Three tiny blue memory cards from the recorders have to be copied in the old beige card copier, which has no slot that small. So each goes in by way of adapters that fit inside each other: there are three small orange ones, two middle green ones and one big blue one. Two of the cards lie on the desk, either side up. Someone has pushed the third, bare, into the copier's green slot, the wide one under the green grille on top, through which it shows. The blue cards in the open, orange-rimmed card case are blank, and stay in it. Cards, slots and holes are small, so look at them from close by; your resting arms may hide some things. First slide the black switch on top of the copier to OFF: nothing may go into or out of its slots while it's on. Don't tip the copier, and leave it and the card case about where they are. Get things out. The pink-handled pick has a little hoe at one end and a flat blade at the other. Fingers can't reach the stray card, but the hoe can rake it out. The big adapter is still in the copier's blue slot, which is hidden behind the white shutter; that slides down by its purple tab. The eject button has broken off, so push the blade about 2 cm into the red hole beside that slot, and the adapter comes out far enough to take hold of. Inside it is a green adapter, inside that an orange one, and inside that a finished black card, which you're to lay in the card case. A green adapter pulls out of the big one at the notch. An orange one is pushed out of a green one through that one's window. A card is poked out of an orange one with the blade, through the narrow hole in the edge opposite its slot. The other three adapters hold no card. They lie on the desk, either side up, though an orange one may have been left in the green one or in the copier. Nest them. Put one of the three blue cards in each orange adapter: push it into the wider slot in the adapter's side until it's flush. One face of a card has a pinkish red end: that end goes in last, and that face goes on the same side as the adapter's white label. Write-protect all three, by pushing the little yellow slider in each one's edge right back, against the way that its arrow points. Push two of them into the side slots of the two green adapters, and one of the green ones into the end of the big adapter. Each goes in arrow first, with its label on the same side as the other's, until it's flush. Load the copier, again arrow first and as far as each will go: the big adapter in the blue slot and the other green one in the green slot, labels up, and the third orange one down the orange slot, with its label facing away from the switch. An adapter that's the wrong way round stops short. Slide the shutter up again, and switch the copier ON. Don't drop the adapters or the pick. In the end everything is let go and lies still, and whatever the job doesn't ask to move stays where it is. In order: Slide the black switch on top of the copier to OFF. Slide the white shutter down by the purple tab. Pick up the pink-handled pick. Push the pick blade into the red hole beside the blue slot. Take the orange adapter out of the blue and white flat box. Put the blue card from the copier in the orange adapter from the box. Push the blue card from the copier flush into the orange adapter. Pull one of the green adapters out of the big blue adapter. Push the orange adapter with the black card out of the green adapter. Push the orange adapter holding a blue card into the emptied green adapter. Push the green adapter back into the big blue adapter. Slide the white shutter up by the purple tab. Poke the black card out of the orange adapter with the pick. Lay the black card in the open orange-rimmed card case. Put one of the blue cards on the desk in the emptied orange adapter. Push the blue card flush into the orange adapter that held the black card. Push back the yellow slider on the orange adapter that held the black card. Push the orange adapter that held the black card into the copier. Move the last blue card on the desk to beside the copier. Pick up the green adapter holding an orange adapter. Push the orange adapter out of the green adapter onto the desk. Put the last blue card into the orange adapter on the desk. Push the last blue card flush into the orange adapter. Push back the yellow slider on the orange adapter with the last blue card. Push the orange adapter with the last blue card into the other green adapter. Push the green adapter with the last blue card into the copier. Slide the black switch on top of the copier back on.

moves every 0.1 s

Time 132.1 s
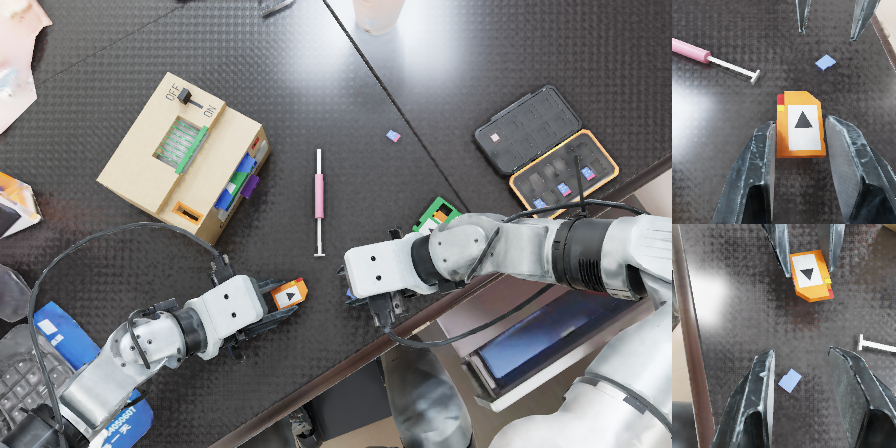C578 R500668264427566484478500598029e564605260 L484672263576554536543499410025e426624212

R507494490498509502500 L505514505500490499490
R501497495498504501500 L503513502500495499490
R498499497 L500509501
R499500498 L500506499
R500500498 L501504498
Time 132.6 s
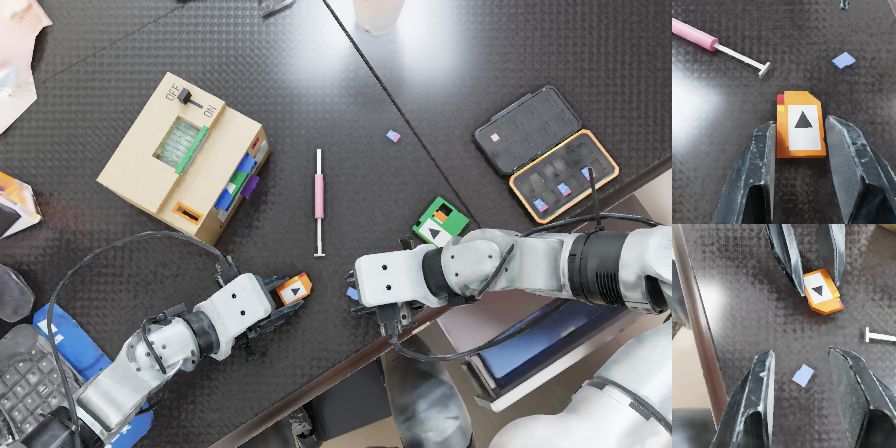C578 R501667262425565487483501598029e566603258 L485675265574553541550499413025e428627212

R500500498 L501503498
R499500498 L501503498
L501503497
L501503497
L501503497
L501503497
L501503498
L501503498
L500502498
L501502498
L501502498
L501502498
L501502498
L501501498
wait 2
R500492500 L500503499
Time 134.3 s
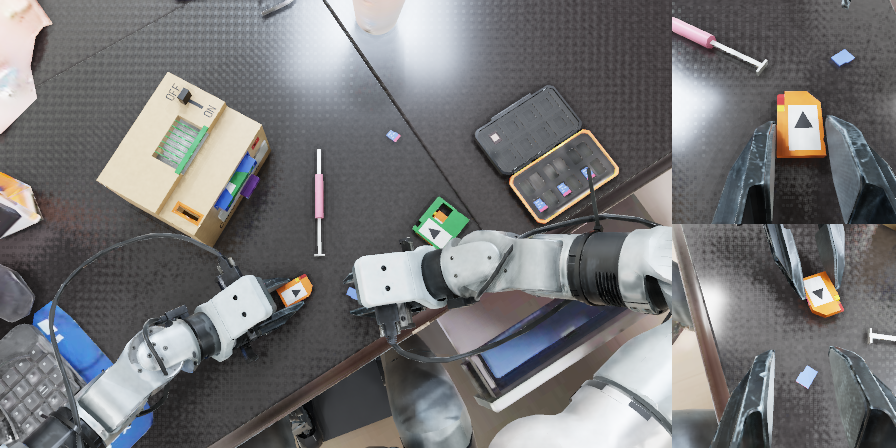C578 R501667262425565486483502599029e566603258 L485676264574553541550499413025e428627211

R500485500 L500505499
R497479506511501501500 L500507500
R492478511521501503500 L500507500
R486484518535501504493 L500505499
R483490523543501504493 L500503499
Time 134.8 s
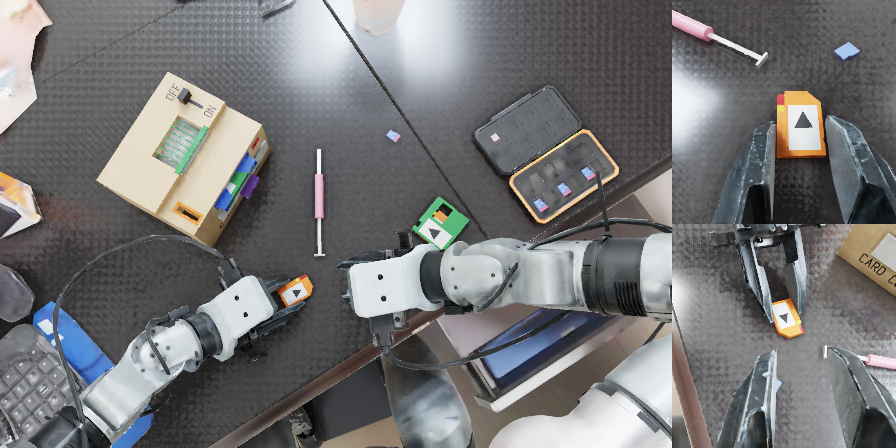C578 R498660266423564506487475596025e567600257 L485677264574553542550499413025e429628212

R482494526548501504495 L500502499500501500514
R483494526549501504500 L500501499500501500510
R484494527549502504500 L500494499500501500508
R484493527550502504500 L501487499
R484492528550502504500 L499472502499499501465
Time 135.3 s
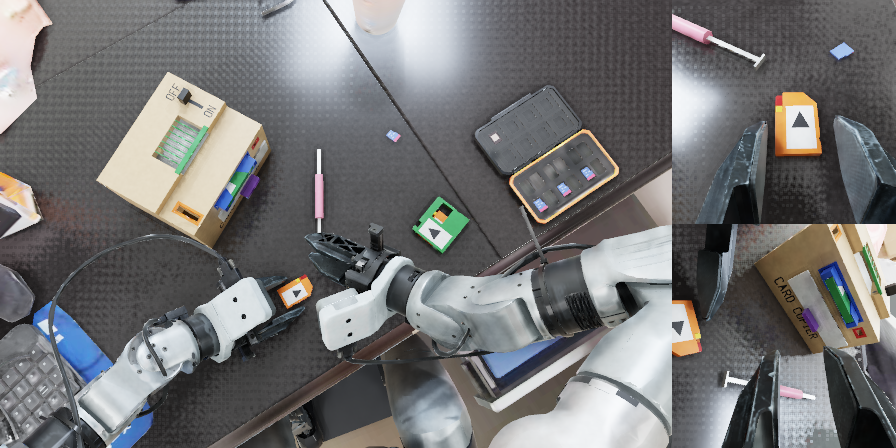C578 R489658276420539545494419558022e561611261 L485675264574554541549500413027e428626212

R486493530551503504500 L498460506499497500465
R486493529548503504500 L490448515498492501479
R485494527544502503500 L485443522497488502500
R481498525531501501500 L477445530496484503500
R478503522519501500500 L473450533495482504500
